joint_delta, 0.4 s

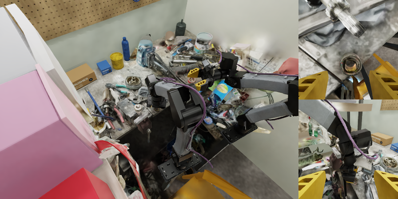R joints 8 69 35 21 -67 -11, 273 -8 251, 25 96 -9, 97 -25 -2, 65. L joints -5 100 61 -39 7 29, 337 152 42, 18 -14 -97, -57 -82 1, 54. Camera -105 425 827, 52 -27 -81, -45 -89 0

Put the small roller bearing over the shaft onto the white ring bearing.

L488524484538496488501
